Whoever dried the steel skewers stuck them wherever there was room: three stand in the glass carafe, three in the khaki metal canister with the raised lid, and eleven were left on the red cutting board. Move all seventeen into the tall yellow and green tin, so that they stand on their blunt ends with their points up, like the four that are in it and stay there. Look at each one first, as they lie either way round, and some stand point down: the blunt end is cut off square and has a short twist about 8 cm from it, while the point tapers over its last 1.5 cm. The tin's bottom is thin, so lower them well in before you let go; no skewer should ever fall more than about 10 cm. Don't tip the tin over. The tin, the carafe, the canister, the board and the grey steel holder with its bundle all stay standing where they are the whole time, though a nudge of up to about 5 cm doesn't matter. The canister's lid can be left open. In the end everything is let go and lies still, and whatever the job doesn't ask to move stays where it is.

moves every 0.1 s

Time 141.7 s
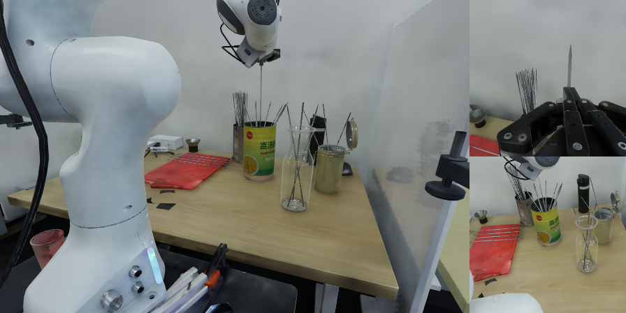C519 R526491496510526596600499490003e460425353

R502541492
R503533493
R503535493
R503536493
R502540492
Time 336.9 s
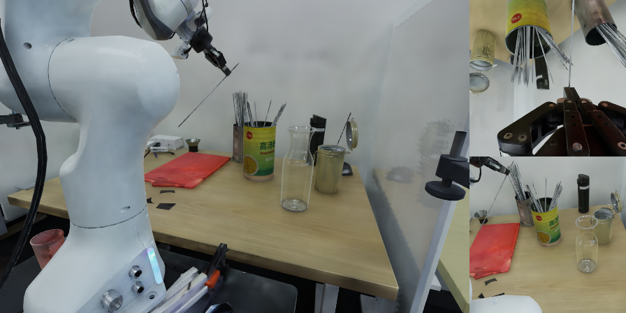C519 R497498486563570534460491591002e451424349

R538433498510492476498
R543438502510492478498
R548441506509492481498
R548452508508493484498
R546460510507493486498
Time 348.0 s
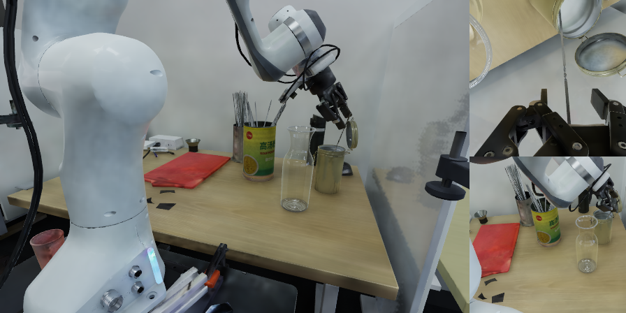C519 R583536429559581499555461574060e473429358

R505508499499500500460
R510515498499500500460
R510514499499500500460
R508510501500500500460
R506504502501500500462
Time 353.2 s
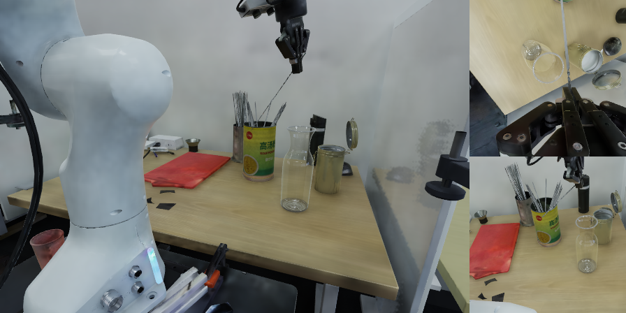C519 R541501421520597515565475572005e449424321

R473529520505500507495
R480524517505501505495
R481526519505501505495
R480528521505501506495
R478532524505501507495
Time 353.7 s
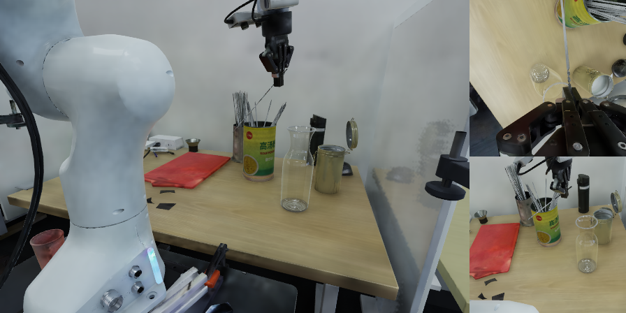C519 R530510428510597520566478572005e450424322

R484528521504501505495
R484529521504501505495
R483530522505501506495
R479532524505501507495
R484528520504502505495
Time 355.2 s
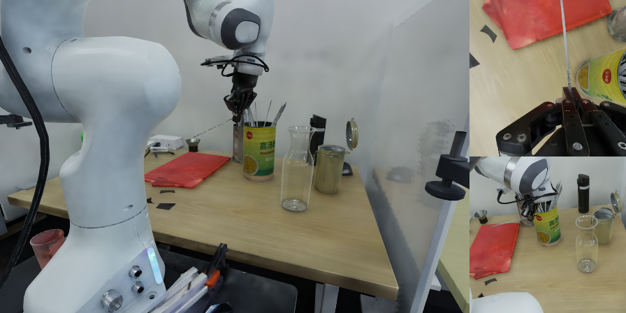C519 R500538451480592533568488572005e458423340

R483534522504501506495
R489530518503502504495
R489531520502502503495
R488532522502502504495
R485533525503502505495
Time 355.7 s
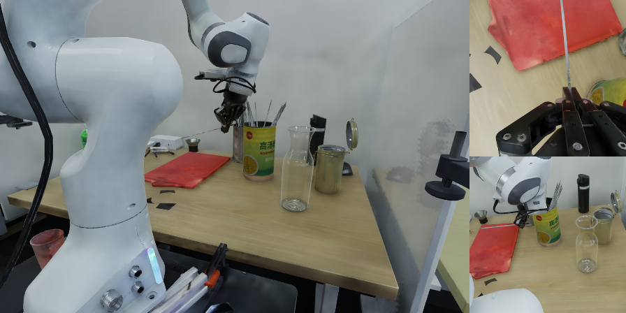C519 R490548458470588538569492572005e459424350

R491529522502502503495
R491531523502502503495
R488532525502501504495
R484535527502501505495
R487531523501501504495
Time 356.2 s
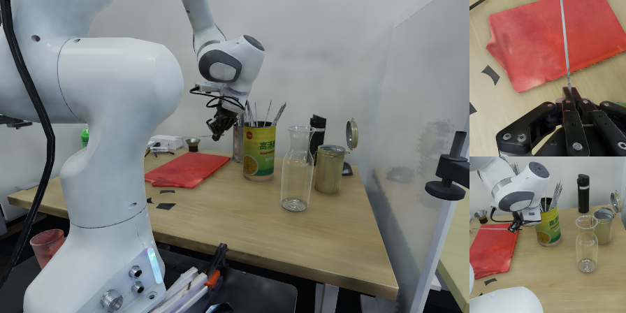C519 R482557465463583542569494572005e458427362

R486534523500501505495
R484535523501500506495
R481537525502500507495
R487533521501501506495
R490538518500501505495
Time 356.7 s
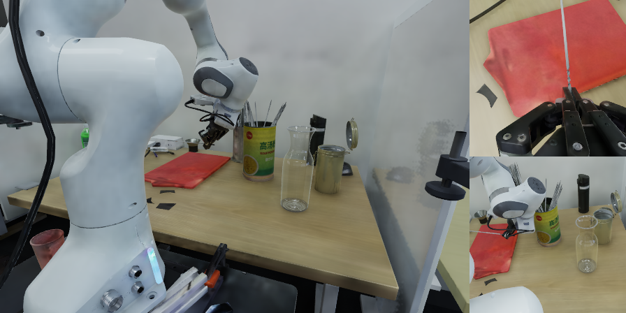C519 R473566473456578545568497573005e457432374

R492543517500501505495
R492547516501501506495
R495543513500501505495
R500542510499501503495
R504538507
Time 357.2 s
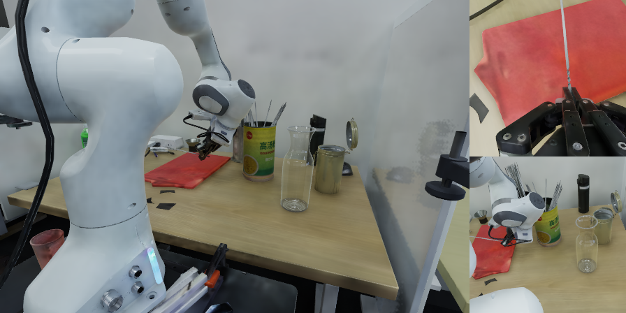C519 R468579477452575546567499574005e458439386

R505533505
R506530503
R506526502
R506523502
R505520501499502501495
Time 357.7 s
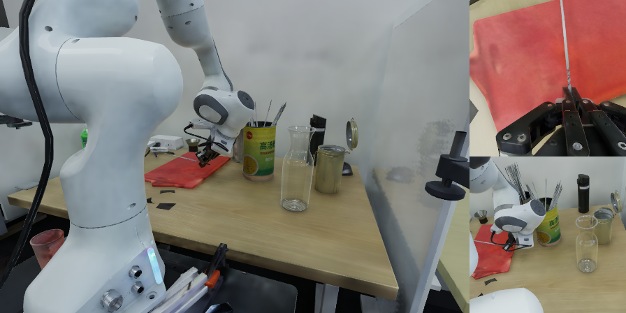C519 R467586479452575546567498574005e458444391

R505519500499502501495
R505519500498502501495
R505519499498502501495
R505517499498502501495
R505514499498503501495
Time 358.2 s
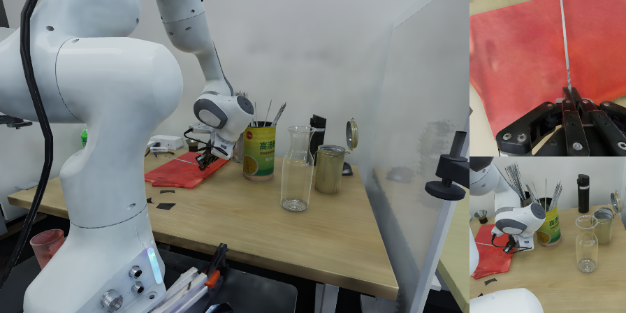C519 R467590479452575546567498574005e459446394

R506511499498503501495
R506509499498502501495
R506509498498502501495
R506509498498502501495
R506509497
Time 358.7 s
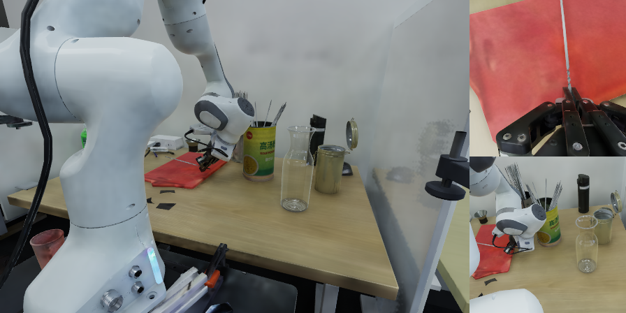C519 R468591479451574546568499573005e459447394

R504506498
R502503499
hold
hold
hold
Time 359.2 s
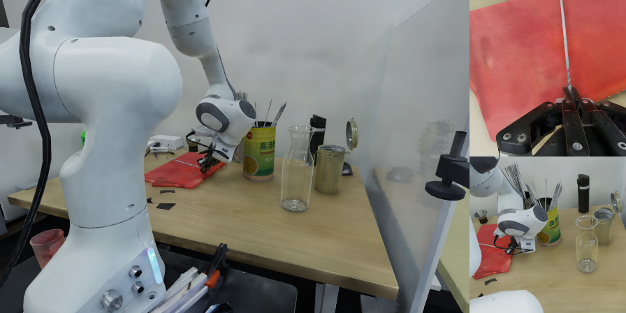C519 R468592479451574546569500573005e461448395

hold
R501500498499500500515
R500499499499500500515
R500495499500500500514
R500490499500500500506
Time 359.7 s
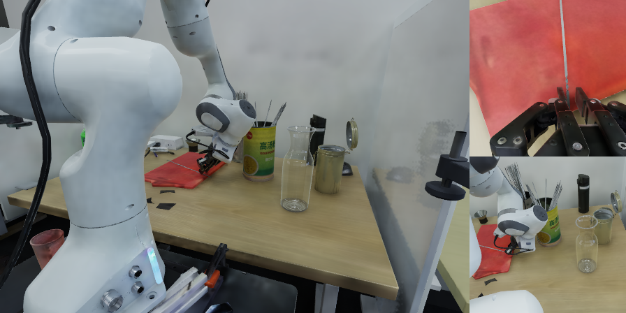C519 R468592479451575545568500573020e460448395

R489481510495500495500
R477472520491500489500
R465473530489500486500
R456478534488500485500
R459487529489501487500
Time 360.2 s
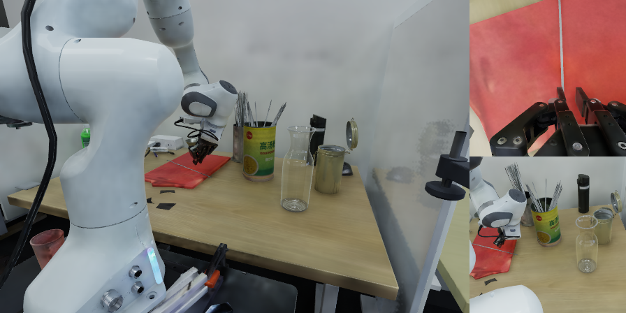C519 R462586487460584536568500573020e453445393

R465497527489501487500
R472503526489501487500
R477507527489501488500
R476510530488501487500
R474511531487501487500
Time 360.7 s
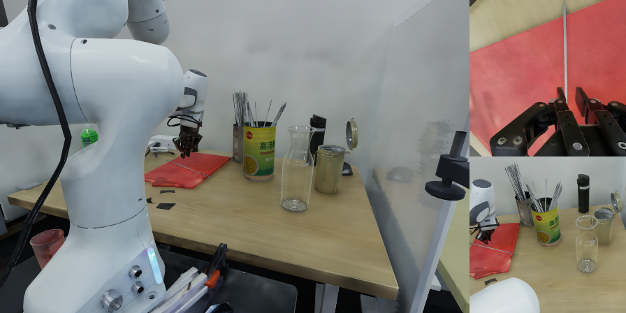C519 R446583498476594523568499573020e440449396

R473511530487501487500
R472511531487501487500
R474510530487500487500
R477510528487500488500
R484509523490500490500
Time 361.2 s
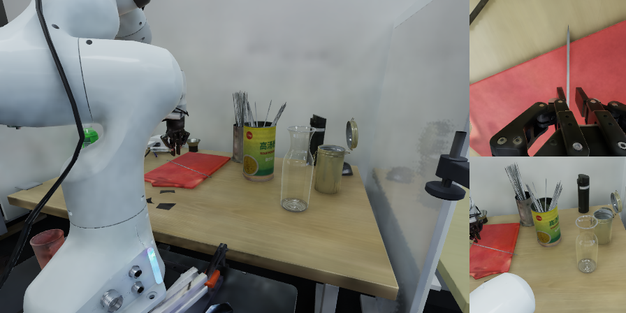C519 R434584509491599510569499572020e429459401

R490514518492500492500
R495517513493499494500
R497518509493499495500
R497516506494499496500
R497513505495499497500
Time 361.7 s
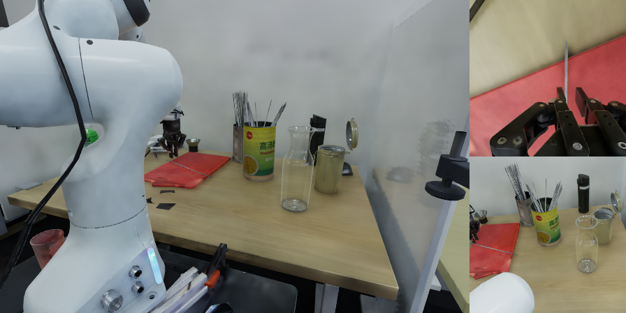C519 R431589514497600505569499572020e425468406

R497511503495499497500
R498510502495499497500
R498509502495499497500
R498509502496499497500
R499507500496499498500
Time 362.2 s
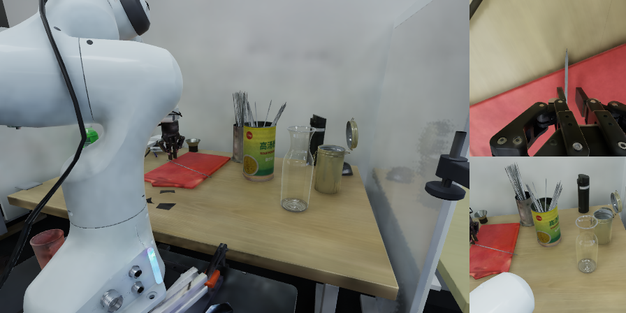C519 R429592516499600503569498572020e424473407

R500505498496499499500
R501503497496499499500
R502502496497499499500
R502501496497499499500
R502501495497499499500
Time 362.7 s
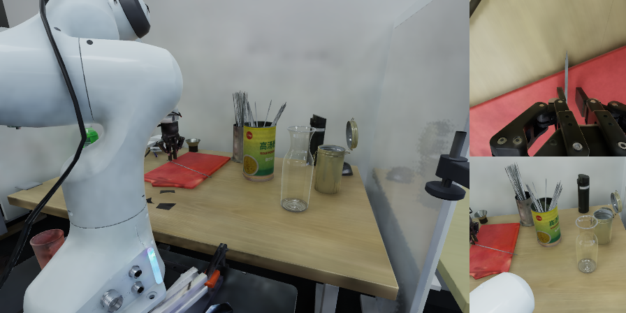C519 R429592516500600502569499572020e424474408

R502501496497499499500
R500501498
hold
hold
hold
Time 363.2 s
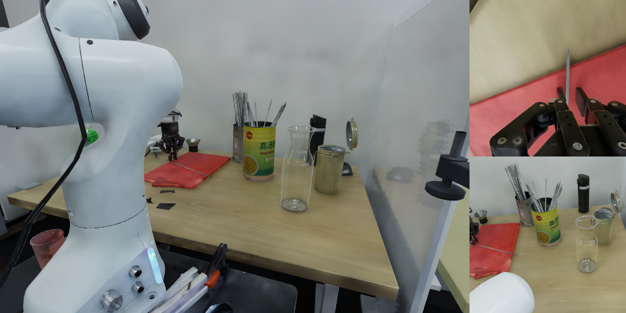C519 R429593516501600500569500573020e424475408

hold
hold
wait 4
R500503500500497501500
R501506500500495501500
R501507500500494501500
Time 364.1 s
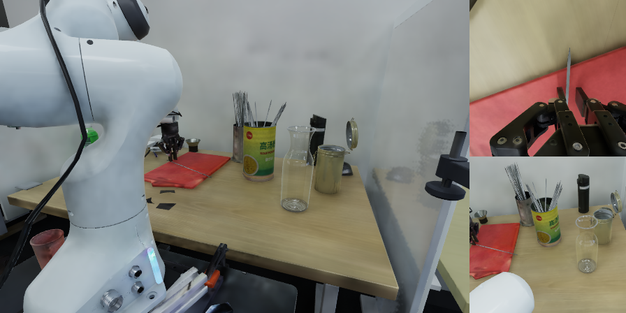C519 R430593515501600499567500575020e423475408

R501508501500495501500
R500509502501497501500
R500508503
R499508503
R499506504
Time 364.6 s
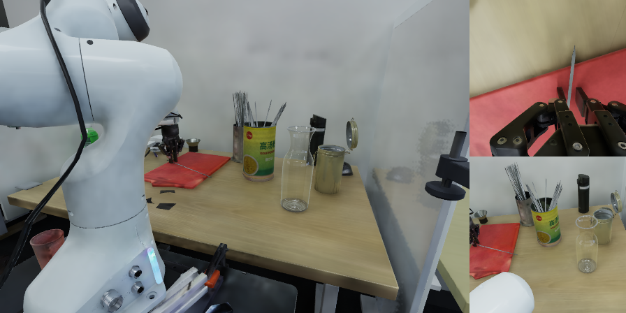C519 R430595514502600498564500577020e423476409

R498505505
R498503506
R498503506
R498503506
R498503506
R499503504
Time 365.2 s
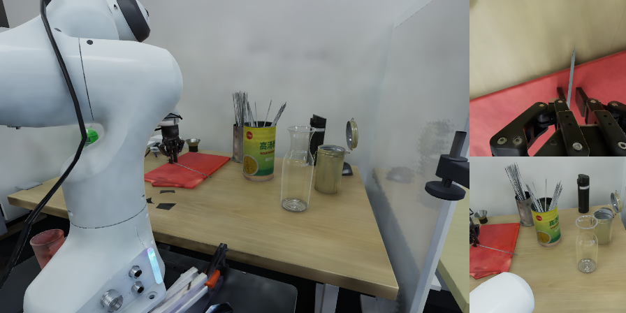C519 R430596515501600499564500577020e424477409

R499502503
R500502501
R500501500
R500501499
R500501499
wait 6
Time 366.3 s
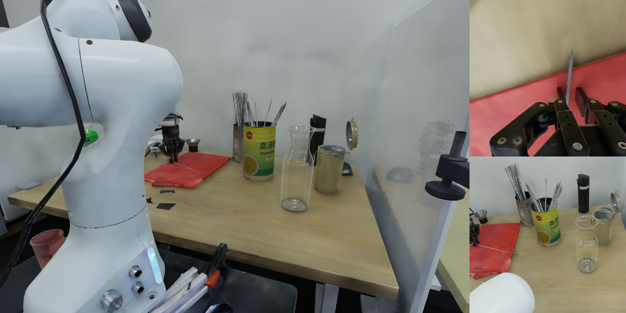C519 R430596516500600500564500577020e424477409

R500501499500500500480
R500502499500500500480
R500502499499500500483
R502502498499500500492
R503501498
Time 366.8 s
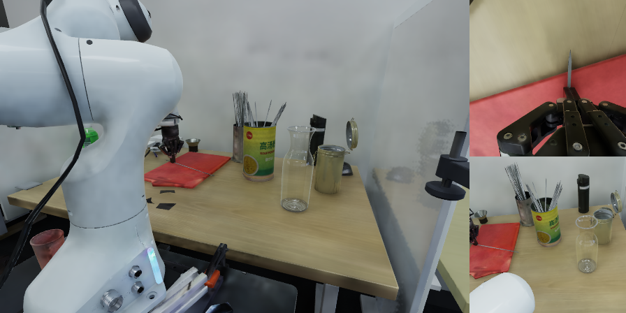C519 R429596516500600500564500577003e424477409

R503501498
R503501498
R503501498
R503501498
R503501498
R503501498
R503494498
R503487498
R503470498
R502454498
R500456497
R499464494
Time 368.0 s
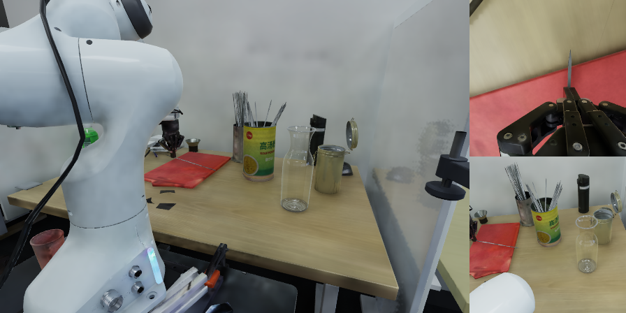C519 R429589518500600502563498578003e425474408

R501476491497502500497
R502486489497502499497
R503490488497502499497
R503490489497502499497
R502490490498502499497
